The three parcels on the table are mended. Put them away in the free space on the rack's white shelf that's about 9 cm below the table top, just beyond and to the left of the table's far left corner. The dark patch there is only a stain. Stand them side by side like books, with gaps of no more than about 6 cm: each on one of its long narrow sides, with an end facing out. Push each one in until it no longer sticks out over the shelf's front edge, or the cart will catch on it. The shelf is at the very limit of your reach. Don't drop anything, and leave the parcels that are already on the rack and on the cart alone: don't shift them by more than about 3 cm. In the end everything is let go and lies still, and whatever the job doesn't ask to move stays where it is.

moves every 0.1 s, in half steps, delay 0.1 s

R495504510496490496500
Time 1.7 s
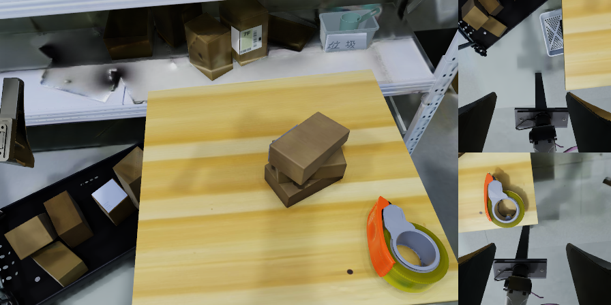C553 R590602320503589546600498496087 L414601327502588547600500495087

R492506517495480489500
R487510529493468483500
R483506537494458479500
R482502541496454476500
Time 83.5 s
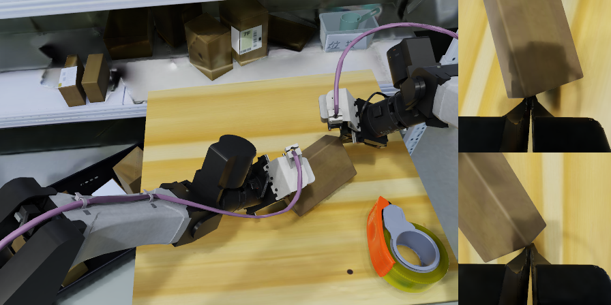C553 R544652368435572524495465593000 L512660348571551548530539413000

R467524463531448493500 L504456474555530519500
R467526461531448495500 L505458472555532519500
R463530469518460498500 L502464478543524512500
R456534474506470503500 L497466486530518505500
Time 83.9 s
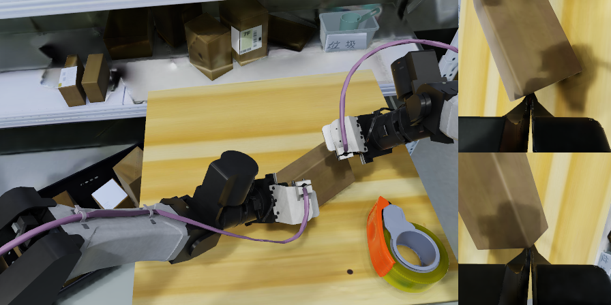C553 R544652365436572525473448581000 L512660344572549549511561422000

R458538478497480506500 L497472490518512500500
R458544476491484507500 L499478490512508497500
R460546472489486507500 L501482490511508495500
R460548472487486509500 L501488490509506495500
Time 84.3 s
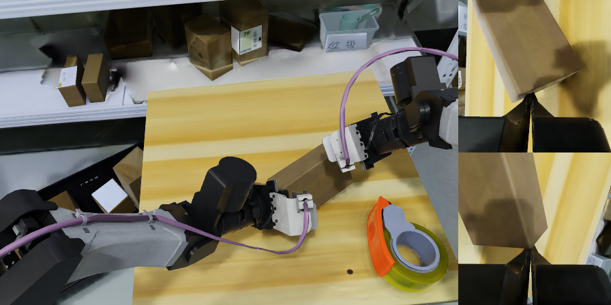C553 R544653365436572526469445578000 L512660344572548550508565425000

R460550472487486509500 L503494490506508497500
R458546472487486509500 L503494488504508496500
R458544472485486509500 L503494488504508496500
R458540472485486511500 L503494488504508496500
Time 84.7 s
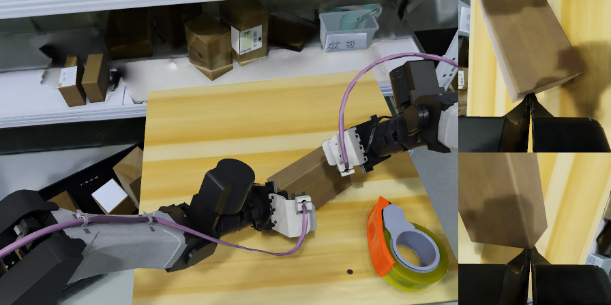C553 R544655365437573527469444577000 L512660344572547551509566426000

R456538472485486511500 L503494488504508496500
R456538472485486511500 L503494488504508496500
R456538472485486511500 L503494488504508498500
R460538474485488511500 L505494490502506498500
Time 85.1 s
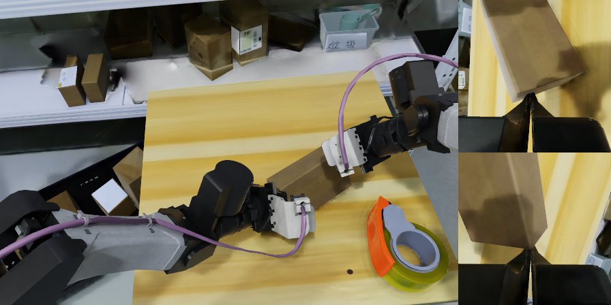C553 R544655365437573527468444577000 L511660344573546551509567427000

R460538474485488511500 L505494490502506498500
R460538474485488511500 L505494490502506498500
R463538469487486511500 L507494485508510503500
R467538463487484509500 L510494481515514507500
R472538453489482509500 L514496473525520512500
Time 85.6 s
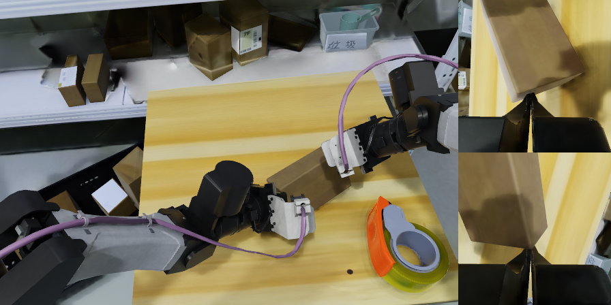C553 R544656365437573527468444576000 L511660344572546551507569428000

R477534448493480509500 L519498466531524517500
R479530444495480510500 L524500460536528521500
R477522446497478510500 L526502458536530521500
R472518455495480510500 L523502464527526516500
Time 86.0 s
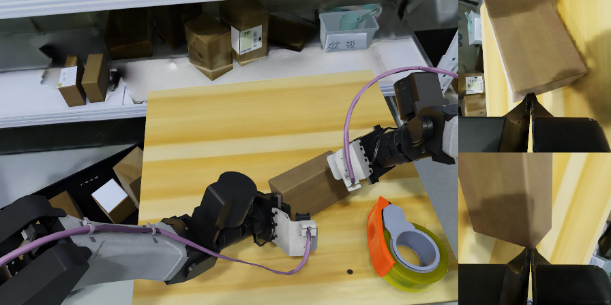C553 R546658361438574526464444575000 L512660342571545554496579438000

R470518459495480512500 L525502466523526516500
R471518461495482512500 L525504466521526514500
R474520459495482512500 L527506464521526512500
R469518463495484514500 L525506466517524510500
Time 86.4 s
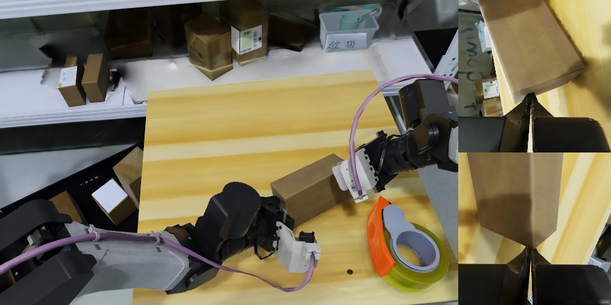C553 R548659358438574525461443572000 L513660340571545554485585449000

R469518465495484514500 L527506466515524509500
R471520463495484514500 L527508466517526512500
R469520465493484513500 L527508466513524509500
R467518469493484515500 L527506468510522505500
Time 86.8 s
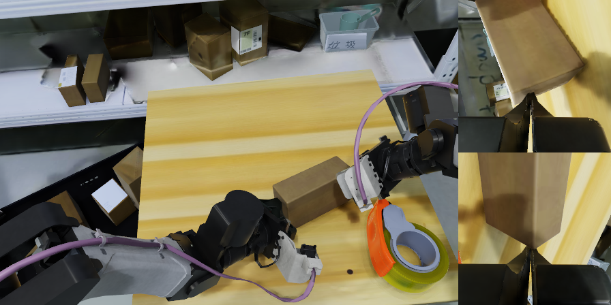C553 R549660356438575525459442570000 L513660339570545555477587457000

R464516473493486515500 L525506472504520502500
R464516473491486515500 L525506472500518500500
R464514475491488515500 L525506472498518500500
R464514475491488515500 L525506472498518498500
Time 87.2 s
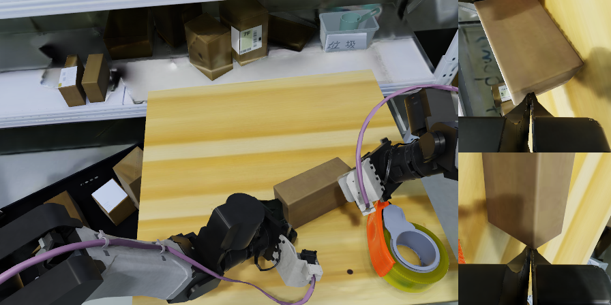C553 R549660356438575525458442570000 L513661339570545555475588460000

R464514475491488515500 L525504472498518498500
R464514475491488515500 L525506472498518498500
R464514477491488515500 L525506472498518498500
R473510484491492513500 L516504479498512498500
R485506489491498509500 L509500487498508498500
R494502497493504505500 L503498494498504500500
R504500502494508503500 L498496502498500500500
R523484512488514505500 L479488490493498493500
R540468522483518507500 L460480480487494489500
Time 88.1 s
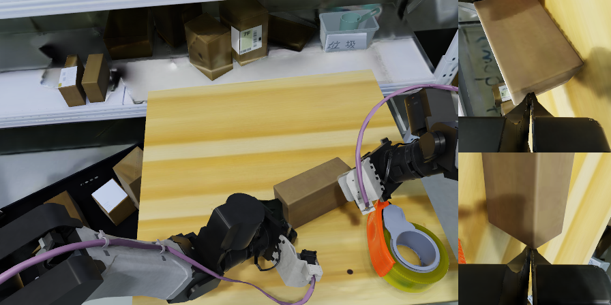C553 R549660355439575524459443571000 L513661339570545555474588461000

R557446539485524509514 L446478471480490482514
R571438557487528511508 L442476471474488478506
R560464546489524507505 L453488482478488482500
R553470535487524507512 L467502489472488477504
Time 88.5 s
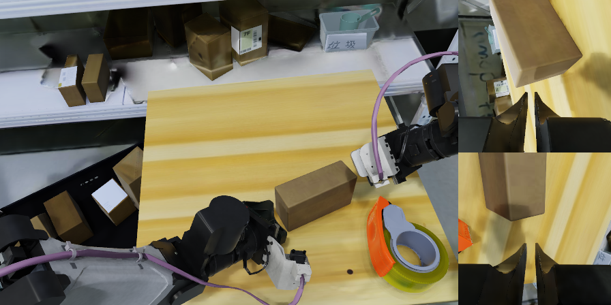C553 R555651357438575523467449580008 L508657336571543555482587454005

R548466522481526508515 L479510492468488471509
R556452523481530510526 L480512494463486465515
R560446524483532511517 L484512495459486462510
R559448517481532510526 L485518493457488464515
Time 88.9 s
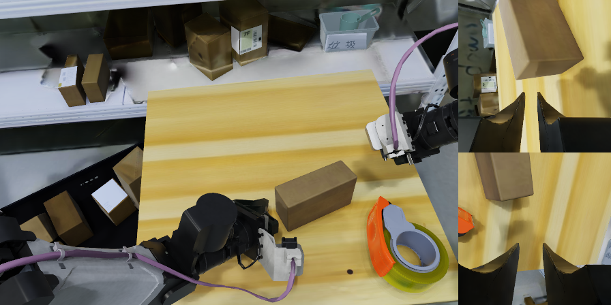C553 R561641357438575522479457588038 L507656336574539555501581442020

R555450513481532510517 L485520491455488464510
R553452509481532508526 L485524489455490466515
R552456507483530509517 L485528487455490468510
R545470510485524507510 L485530485462494476506
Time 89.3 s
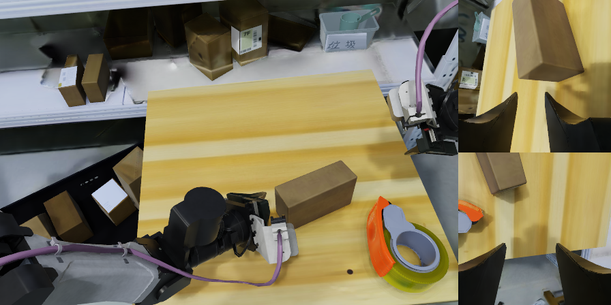C553 R566631356438575523492465593070 L507655337578532553519569430039

R541478510487522507517 L485530485466494481510
R537486509487520507516 L485528487469496483510
R535486507489520505509 L485526489473496486506
R533488509491518505500 L483526488475496488500
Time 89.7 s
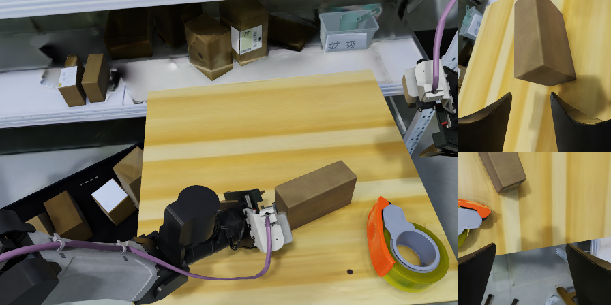C553 R568627354438575523499470595086 L507655336580530552527559424048

R533490509491516505500 L483526488477496490500
R531492511494514503500 L483524490481496492500
R529500517496512504500 L483524490473496486510
R527506516496510502500 L483522488466494479510
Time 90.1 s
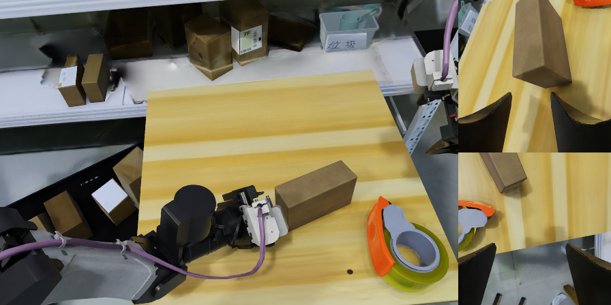C553 R569624353438575524503472596086 L507655336582528551533550420052

R525510516496508502500 L483522486458494472516
R525510516498508502500 L483522484453494470511
R525510516498508502500 L484524482451496469516
R525510514496508502500 L484522478449496467510
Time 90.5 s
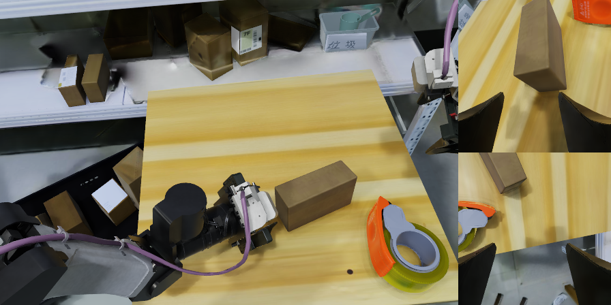C553 R570624353438574524504473596086 L506655336584523550541533415070

R521508512498506502500 L486520477451498469514
R511504507 L486520477450500471509
R504498502 L486520481461500482505
L486520483473500491500
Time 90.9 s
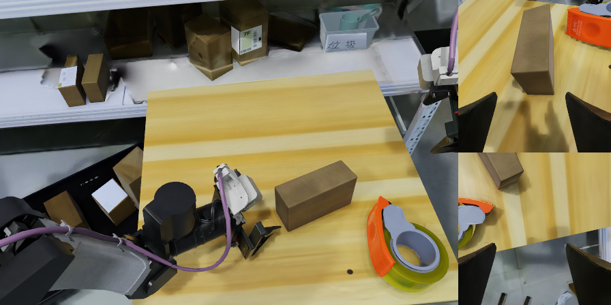C553 R572625354438574524507474596086 L506654335586518547547507412086

L485520485484500497500
L485520487488500501500
L485520489490500501500
L485520491492500501500
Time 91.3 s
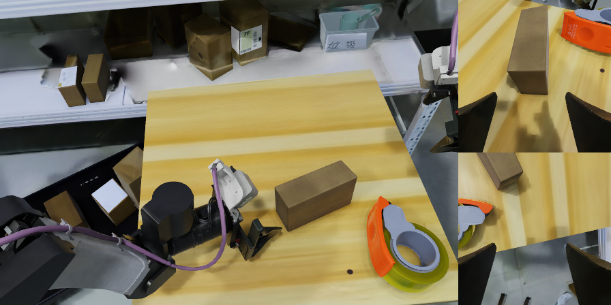C553 R572625355438574524507474596086 L506655334587518546547502412086

L487516493494500501500
L492508497
L496502500
hold
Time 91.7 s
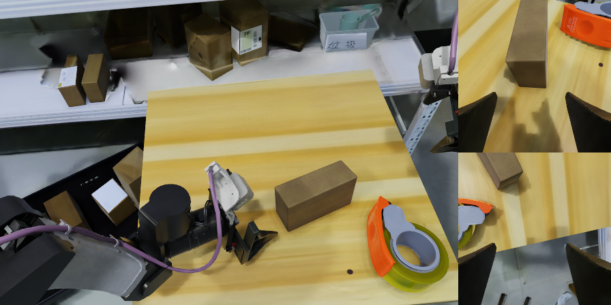C553 R572625355438574525507474596086 L505657333587520546547499412086

hold
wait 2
L519510516500506500500
L537522531500510500500
L557520541502510500500
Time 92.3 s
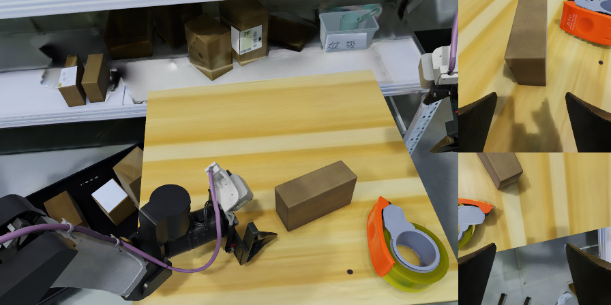C553 R572625355438574525507474596086 L505659333587522544546498411086

L562500542506508497500
L557486533509506495500
L550488525506504497500
L547492516506504499500
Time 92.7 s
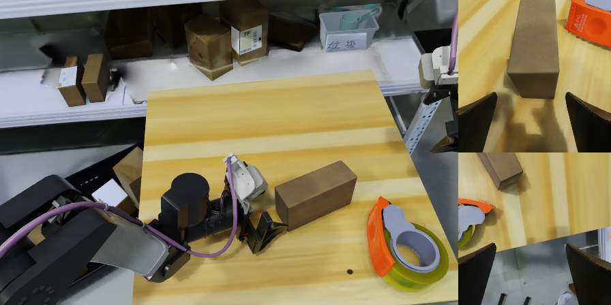C553 R572625355438574525507474596086 L511663339588522542544498410086

L545492514
L541492516
L537492515
L531490515
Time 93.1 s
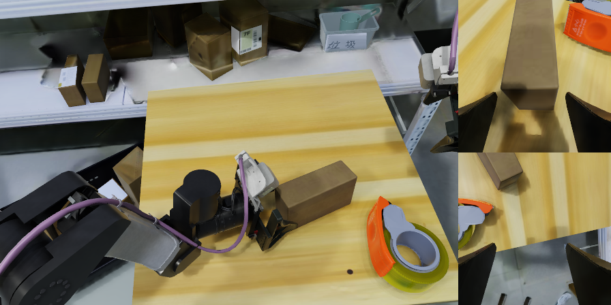C553 R572625355438574525507474596086 L516664341589521540542498409086

L529490515
L531490515
L531492517
L527492514
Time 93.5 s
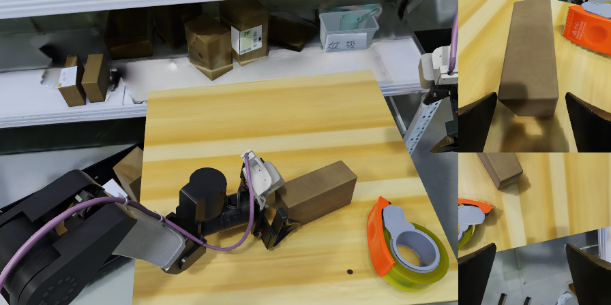C553 R572625355438574525507474596086 L518664341589521540541498409086

L521490512
L517488510
L517488510
L517488510504498498460
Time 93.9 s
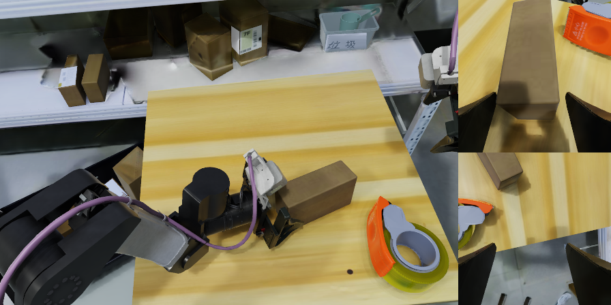C553 R572625355438574525507474596086 L518664342589521540541498409086

L517488510504498498460
L513490509504498498460
L505496507502498500460
L503496506502498500460
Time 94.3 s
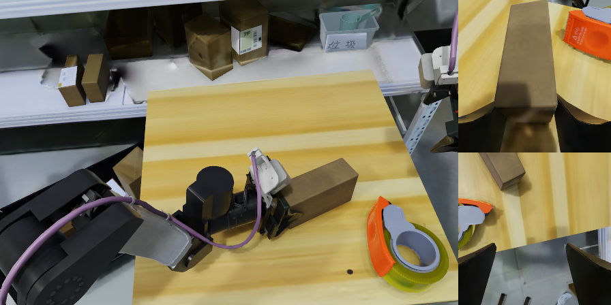C553 R572625355438574525507474596086 L520664342589521540542498409053

L504494504502498500460
L504494502
L502496500
L502496500
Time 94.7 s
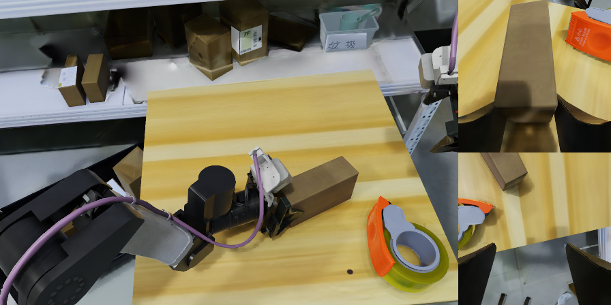C553 R572625355438574525507474596086 L521663343589521541543499410052

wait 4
L498464502
L497430506
L483420533502492496490
L469422559507486493490
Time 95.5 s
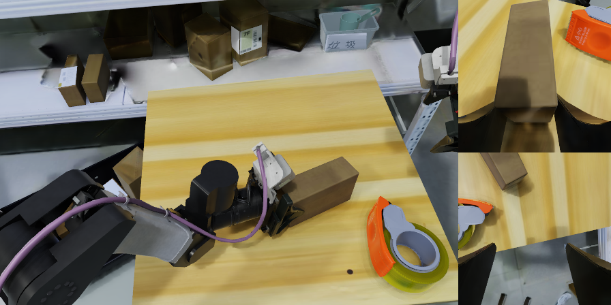C553 R572625355438574525507474596086 L521660343588525541543498410052

L457436580507480493490
L458456564505484494490
L458456562505484494490
L456460564504482496490
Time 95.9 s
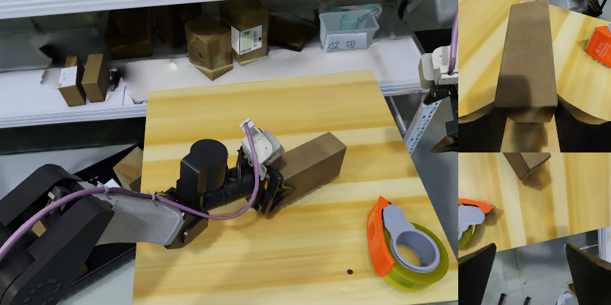C553 R572625355438574525507474596086 L515656353584524548550498413052

L447458578504480496490
L454462564505482494490
L452466564504482496490
L448472564502482496490
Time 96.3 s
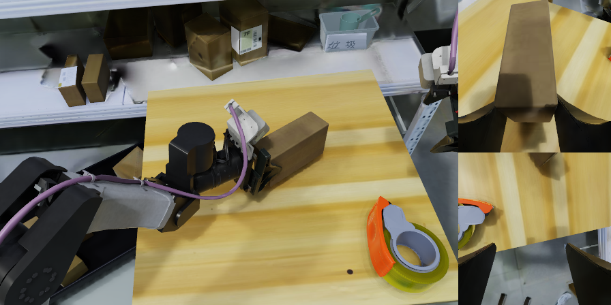C553 R572625355438574525507474596086 L509654362580523555557499418052

L437472573502480496490
L446478561502482498490
L445486557500482498490
L443488557500482498490
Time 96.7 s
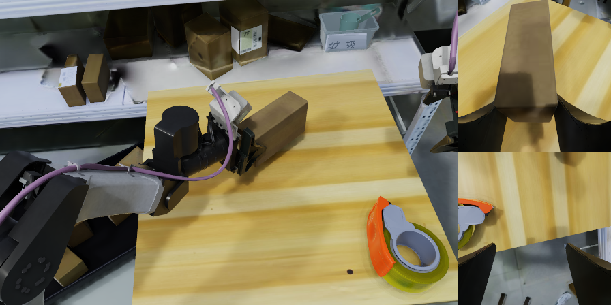C553 R572625355438574525507474596086 L501650372574522563565500424052

L432490566498480498490
L443496553498482500490
L439500551498482500490
L437500553498482500490
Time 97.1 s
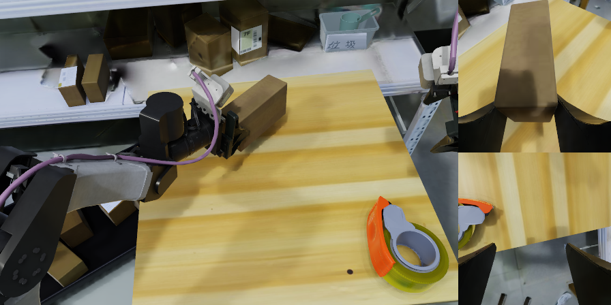C553 R572625355438574525507474596086 L493648380569522569571500429052

L424498561498480500490
L435498550498484500490
L436496546498482498490
L434496546498482498490
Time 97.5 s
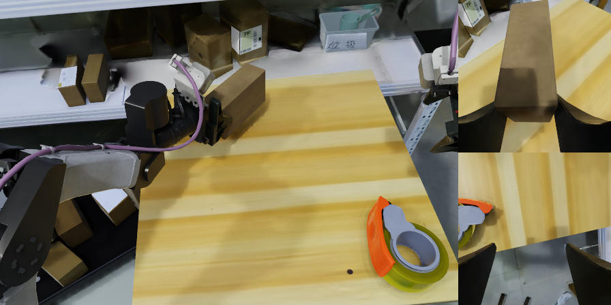C553 R572625355438574525507474596086 L484647388563522575577500436052

L421496553498480500490
L432498544496482500490
L430498544498482498490
L428496542498482498490
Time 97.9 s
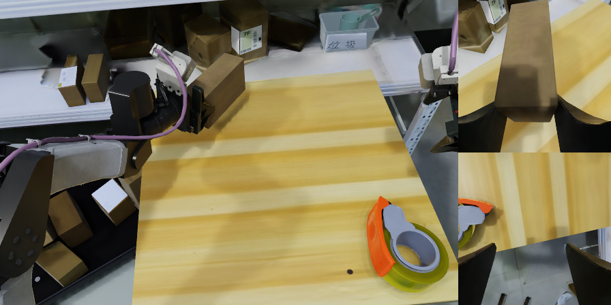C553 R572625355438574525507474596086 L474646395556523580582500443052

L415498547498480498490
L428498538498484498490
L426498536498482498490
L425498535496482498490
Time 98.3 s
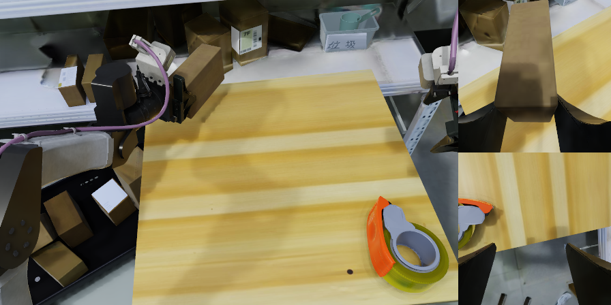C553 R572625355438574525507474596086 L462644401548523585587501450052

L414496538496480498490
L425496533498482498490
L423498529500482498490
L421500529498482498490
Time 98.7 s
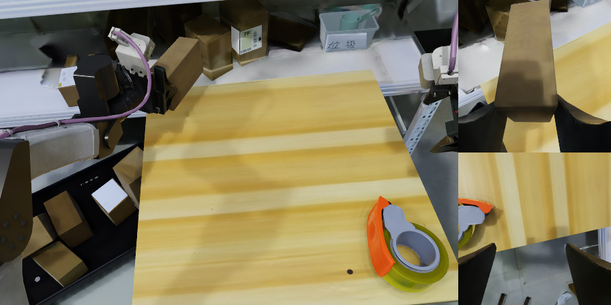C553 R572625355438574525507474596086 L451643406541523588591501458052

L409502532496480498490
L421502527498482498490
L421508527498480498490
L421518525498478498490
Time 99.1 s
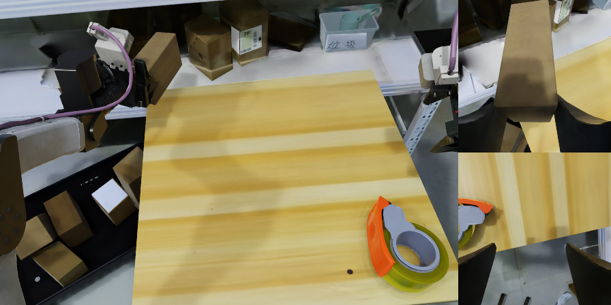C553 R572625355438574525507474596086 L440642410533524591594501466052

L411524528498476498490
L422522523498480498490
L424530523498478496490
L428538524500476496490
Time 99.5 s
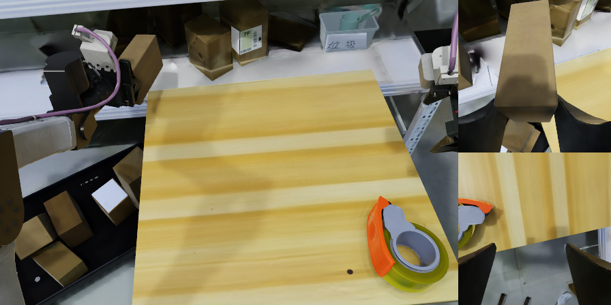C553 R572625355438574525507474596086 L430646413525525594597501474052

L421550525500474496490
L432544518498478496490
L434550514498476496490
L438552515502476496490
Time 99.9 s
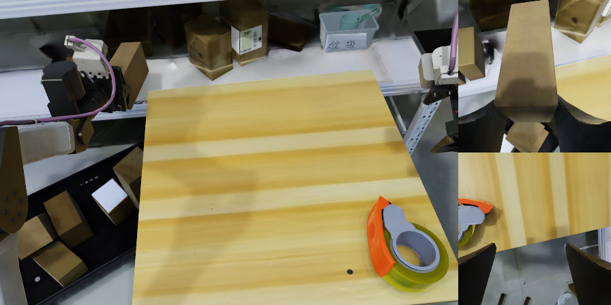C553 R572625355438574525507474596086 L421655416514526595599501485052

L436564516502474498490
L443560511498478498490
L444560521498478496490
L444550537502478496490
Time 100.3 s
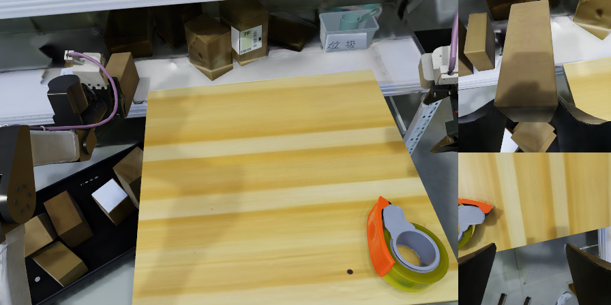C553 R572625355438574525507474596086 L415664418506527596600502493052

L443552549504478496490
L451546532500482496490
L460540543500486496490
L467530559502490496490
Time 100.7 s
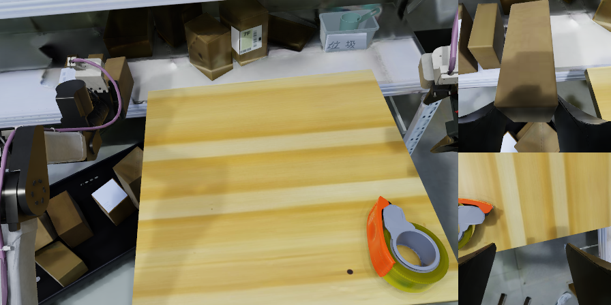C553 R572625355438574525507474596086 L410673425498527596600502501052

L470526568502492496490
L473530552500492496490
L474530542498492496490
L477524536500494496490
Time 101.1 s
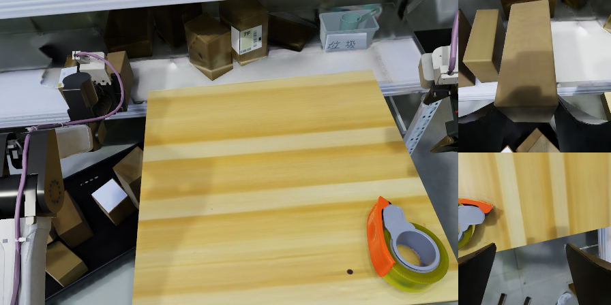C553 R572625355438574525507474596086 L409676435497526597600502502052

L479516532500494496490
L480516526500494496490
L480514522500494496490
L480516518
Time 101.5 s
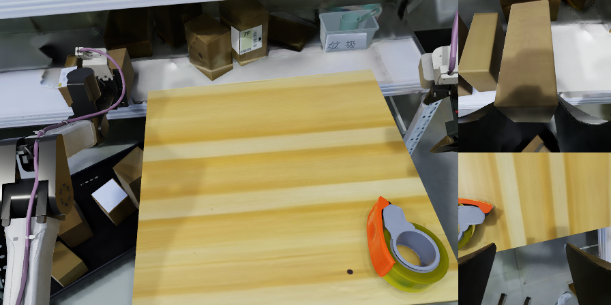C553 R572625355438574525507474596086 L408677441496525597600502503052

L483518514
L483518514
L483518514
L483516511
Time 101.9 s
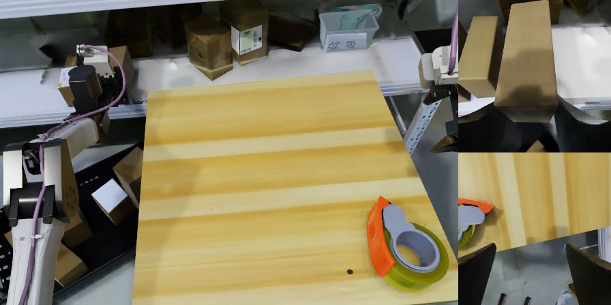C553 R572625355438574525507474596086 L408678444496525597600502504052

L484514505
L484512501
L484512499
L484512499
